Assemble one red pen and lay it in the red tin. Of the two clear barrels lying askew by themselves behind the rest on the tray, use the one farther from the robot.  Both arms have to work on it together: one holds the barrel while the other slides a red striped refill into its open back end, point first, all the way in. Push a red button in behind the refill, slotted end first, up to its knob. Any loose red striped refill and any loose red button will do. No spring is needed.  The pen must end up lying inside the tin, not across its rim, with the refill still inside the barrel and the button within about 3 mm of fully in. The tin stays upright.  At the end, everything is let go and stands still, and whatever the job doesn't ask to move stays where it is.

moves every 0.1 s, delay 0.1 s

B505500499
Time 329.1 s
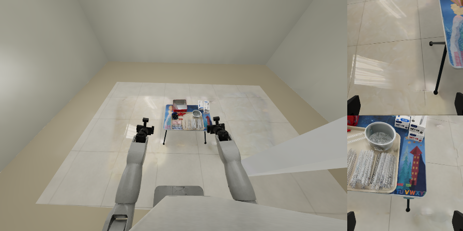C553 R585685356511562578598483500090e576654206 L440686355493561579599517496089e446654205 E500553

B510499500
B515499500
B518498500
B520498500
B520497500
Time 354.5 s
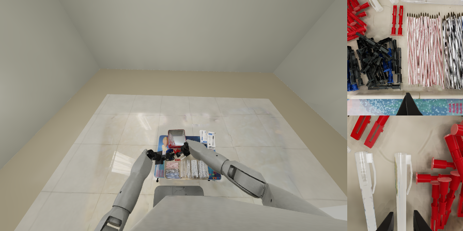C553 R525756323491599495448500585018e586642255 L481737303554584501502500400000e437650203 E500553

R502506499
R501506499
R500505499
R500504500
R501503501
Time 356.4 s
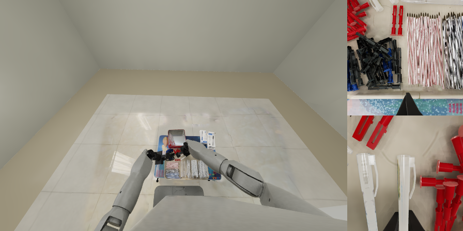C553 R525757322492599493448502585009e585642255 L481737303554584501502500400000e437650203 E500553

R499502503502500501492
R499502503
R499502503
R499502502
R499502502
R499502503
R500502502
R499502503
R499502502
R499502503
R499502503
R500499502
R500497502
R501495501
R501494498
R504495497
R505495496
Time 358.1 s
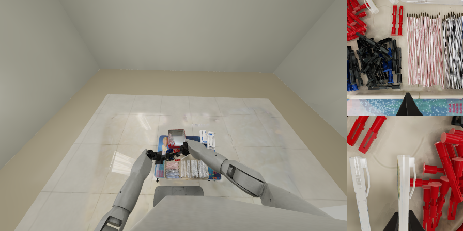C553 R523755323490599495447499585009e586642255 L481737303554584501502500400000e437650203 E500553

R504498496
R503500497
R502501497
R502501497
R502501497
R502501498
R502501498
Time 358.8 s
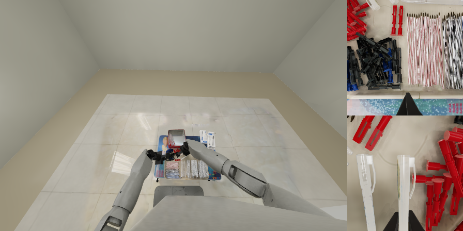C553 R524754323491599495447500585009e587642255 L481737303554584501502500400000e437650203 E500553

hold
hold
hold
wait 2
R500490500
R500480500
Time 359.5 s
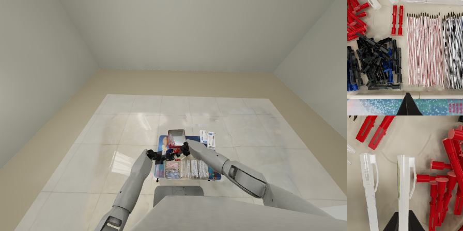C553 R524753322492599494447500585009e589641254 L481737303554584501502500400000e437650203 E500553

R500469501
R503464502
R503465502
R508468499497505504492
R512469496492509507492
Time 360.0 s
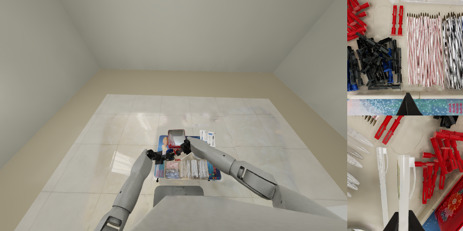C553 R524737322489599493449501586009e598640253 L481737303554584501502500400000e437650202 E500553

R518479495490511509492
R520490493490511509492
R519499489489510509492 L507505498500500508500
R517502487488510509492 L514511496500500516500
R516502489488510509492 L522512495500500519500
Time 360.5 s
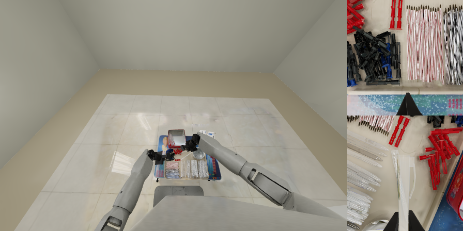C553 R532729319470593479466510594009e606639248 L480740301542591501502500400000e438651203 E500553

R517502491489511509492 L524510497500499518500
R517502492489511509492 L523509500500499517500
R519503491489511508492 L520509503501499518500
R518503490489510509492 L521512503500499518500
R515503491489510509492 L521514502500499516500
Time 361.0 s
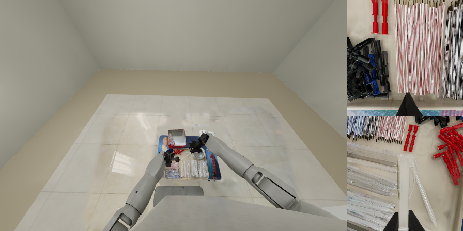C553 R539728316450581470482524595009e608639244 L490746299509600500503500400000e446652205 E500553

R511503494493506505492 L516509503500499509500
R509502494493506505492 L511508507500499503500
R508499495492508507492 L506510508
R507500497494507506492 L503509508
R501501496497503502492 L504506506
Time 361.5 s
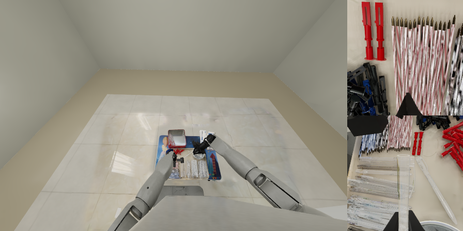C553 R544728315437571467491535593009e609640241 L494752300500600500503500400000e452653210 E500553

R494498498 L506505505
R492496500 L506504506
R491494502500500501492 L505503505
R491494502 L504503504
R491494501499501501492 L504503504
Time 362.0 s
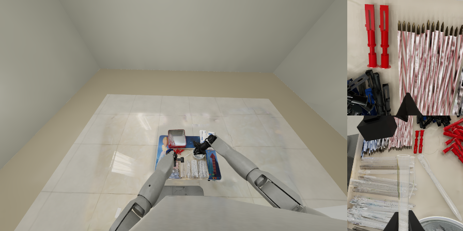C553 R544727314437570467492537593009e609640241 L496754301500600500504500400000e454653212 E500553

R492495501 L504503504
R494497501 L504501504
R496499501 L503499504
R497500501 L503499503
R497499501 L502499502
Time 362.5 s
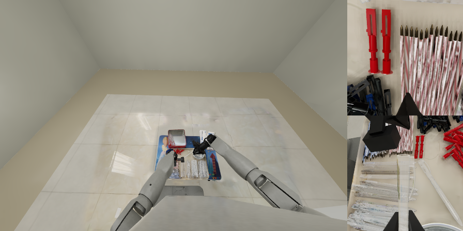C553 R542726314437570467493538592009e609640241 L496755302500600500504500400000e455653213 E500553

R498499500 L502499502
hold
hold
hold
hold
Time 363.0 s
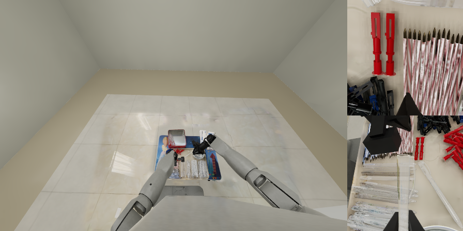C553 R541726314436570467493538592009e609640241 L497755302501600500504500400000e456653214 E500553

hold
L500500499
L500500498
L500502499
L501504500
L501505501
L502504502
L501502503
L501500503
hold
